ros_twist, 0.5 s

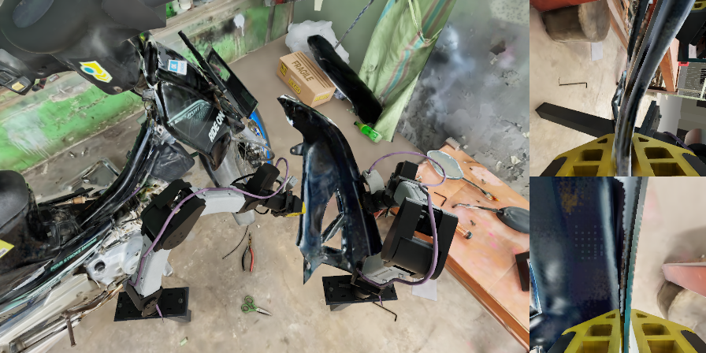R 267 -383 33, 38 23 -89, 31 -94 -11, 3. L 239 -163 54, -19 -86 -48, -16 -45 88, 9. Camera -139 -36 908, 52 -2 -85, -7 -100 -2

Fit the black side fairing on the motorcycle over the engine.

right_twist: {linear: {x: 0.000, y: 0.000, z: 0.000}, angular: {x: 0.00, y: 0.00, z: 0.00}}
right_gripper: {position: 0.000}
left_twist: {linear: {x: -0.002, y: 0.000, z: 0.001}, angular: {x: 0.00, y: 0.00, z: 0.00}}
left_gripper: {position: 0.000}
